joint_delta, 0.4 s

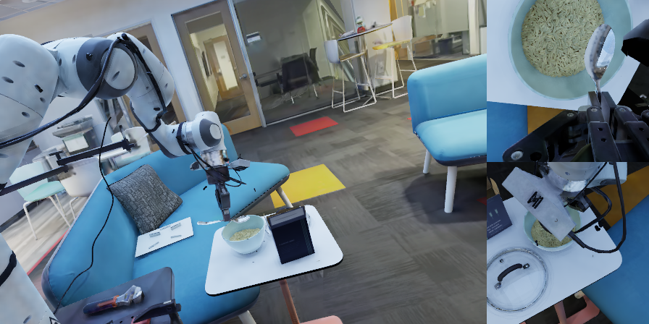R joints 34 48 18 -95 -22 118 -124, 396 417 137, -14 -34 -93, 11 -94 32, 5. Camera 362 -460 601, 15 93 -32, 93 -24 -28

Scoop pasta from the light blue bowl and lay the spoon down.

R500495499494503502501495
